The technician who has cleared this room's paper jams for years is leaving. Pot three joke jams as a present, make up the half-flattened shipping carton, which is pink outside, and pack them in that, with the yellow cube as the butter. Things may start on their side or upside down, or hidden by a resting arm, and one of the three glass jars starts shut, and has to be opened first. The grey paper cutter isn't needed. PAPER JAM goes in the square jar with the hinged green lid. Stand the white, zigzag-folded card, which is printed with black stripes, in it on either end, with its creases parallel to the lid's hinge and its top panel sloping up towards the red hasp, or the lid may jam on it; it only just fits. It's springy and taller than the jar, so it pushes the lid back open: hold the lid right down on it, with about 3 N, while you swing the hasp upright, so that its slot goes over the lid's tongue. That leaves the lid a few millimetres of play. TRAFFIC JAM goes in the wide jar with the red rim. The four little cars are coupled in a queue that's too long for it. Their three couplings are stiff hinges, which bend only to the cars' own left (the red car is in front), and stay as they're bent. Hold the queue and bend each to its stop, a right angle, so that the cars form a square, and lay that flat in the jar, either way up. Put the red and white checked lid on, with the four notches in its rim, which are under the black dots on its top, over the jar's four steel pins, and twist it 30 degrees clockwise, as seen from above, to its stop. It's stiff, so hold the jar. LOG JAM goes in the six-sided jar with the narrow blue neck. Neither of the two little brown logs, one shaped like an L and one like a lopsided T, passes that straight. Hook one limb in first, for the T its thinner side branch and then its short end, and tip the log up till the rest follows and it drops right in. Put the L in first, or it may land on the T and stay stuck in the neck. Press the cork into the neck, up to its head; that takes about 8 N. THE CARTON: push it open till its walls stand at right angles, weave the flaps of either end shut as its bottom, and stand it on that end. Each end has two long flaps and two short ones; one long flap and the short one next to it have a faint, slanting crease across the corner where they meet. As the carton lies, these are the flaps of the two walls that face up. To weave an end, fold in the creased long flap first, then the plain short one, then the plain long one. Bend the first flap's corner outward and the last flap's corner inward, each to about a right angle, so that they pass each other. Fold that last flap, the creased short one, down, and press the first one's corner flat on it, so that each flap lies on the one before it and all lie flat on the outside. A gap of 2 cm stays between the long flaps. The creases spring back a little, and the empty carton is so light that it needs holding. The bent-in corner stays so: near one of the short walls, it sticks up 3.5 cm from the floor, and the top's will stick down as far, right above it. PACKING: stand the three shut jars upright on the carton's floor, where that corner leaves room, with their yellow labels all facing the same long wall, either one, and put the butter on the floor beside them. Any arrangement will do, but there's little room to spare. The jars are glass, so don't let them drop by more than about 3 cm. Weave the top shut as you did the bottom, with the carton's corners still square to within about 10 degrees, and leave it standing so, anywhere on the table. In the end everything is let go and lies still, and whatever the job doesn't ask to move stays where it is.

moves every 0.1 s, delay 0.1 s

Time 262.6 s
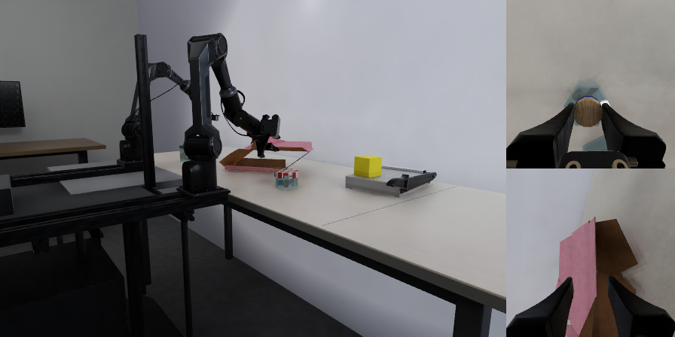C510 R525533581566544561486587452043 L441544692516598510559498419033

R504499501
R504499501
R505499501
R505499501
